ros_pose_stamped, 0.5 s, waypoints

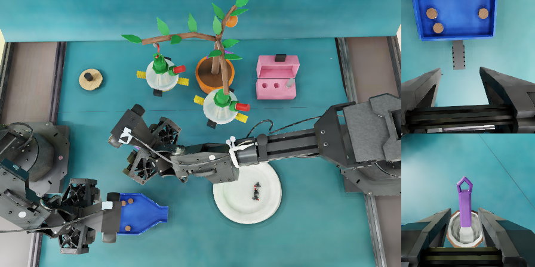R 19 157 112, 34 56 -76, 84 -54 -2, 33. L -145 254 90, -1 -17 -99, -100 3 0, 47. Camera -138 11 796, 26 0 -97, -1 -100 0
right_pose: {position: {x: 0.0189, y: 0.1572, z: 0.1122}, orientation: {x: -0.825, y: -0.447, z: -0.300, w: 0.174}}
right_gripper: {position: 0.0331}
left_pose: {position: {x: -0.1447, y: 0.2542, z: 0.0895}, orientation: {x: 0.694, y: -0.715, z: 0.057, w: 0.062}}
left_gripper: {position: 0.0470}

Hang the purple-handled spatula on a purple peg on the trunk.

right_pose: {position: {x: 0.0249, y: 0.1650, z: 0.0879}, orientation: {x: -0.826, y: -0.450, z: -0.297, w: 0.165}}
right_gripper: {position: 0.0339}
left_pose: {position: {x: -0.1447, y: 0.2542, z: 0.0895}, orientation: {x: 0.694, y: -0.715, z: 0.056, w: 0.061}}
left_gripper: {position: 0.0455}
